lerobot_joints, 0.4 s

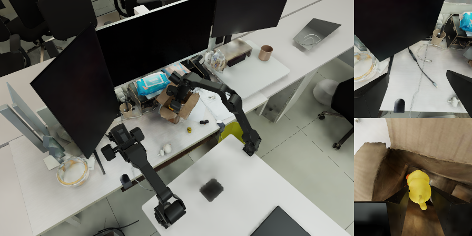R joints 18 126 117 -61 -11 -14, 470 -112 128, 25 29 -92, 58 -81 -10, 29. L joints 0 72 80 -49 1 0, 352 298 300, 75 -3 -66, -2 -100 2, 85. Camera -224 422 1230, 45 -36 -82, -62 -78 0
{"right_j1.pos": 18.5, "right_j2.pos": 126.5, "right_j3.pos": 117.3, "right_j4.pos": -61.2, "right_j5.pos": -11.4, "right_j6.pos": -14.2, "right_grip.pos": 34, "left_j1.pos": -0.4, "left_j2.pos": 71.8, "left_j3.pos": 79.9, "left_j4.pos": -49.3, "left_j5.pos": 1.1, "left_j6.pos": -0.1, "left_grip.pos": 99}

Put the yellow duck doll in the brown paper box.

{"right_j1.pos": 17.7, "right_j2.pos": 129.7, "right_j3.pos": 117.3, "right_j4.pos": -59.6, "right_j5.pos": -12.3, "right_j6.pos": -9.9, "right_grip.pos": 26, "left_j1.pos": -0.4, "left_j2.pos": 71.8, "left_j3.pos": 79.9, "left_j4.pos": -49.3, "left_j5.pos": 1.1, "left_j6.pos": -0.1, "left_grip.pos": 99}
